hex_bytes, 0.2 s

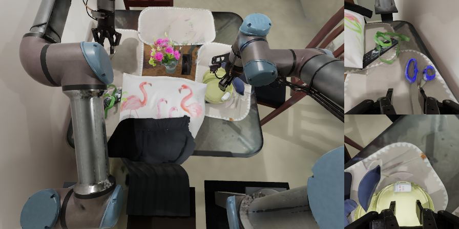R 233 652 412, 0 100 0, -68 0 -73, 38. L -324 660 618, -16 76 -63, -97 0 25, 46. Camera 760, 0 92 39, 100 0 0

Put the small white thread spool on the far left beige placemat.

80C7F18157FF8007ED6A580080080080080080078F
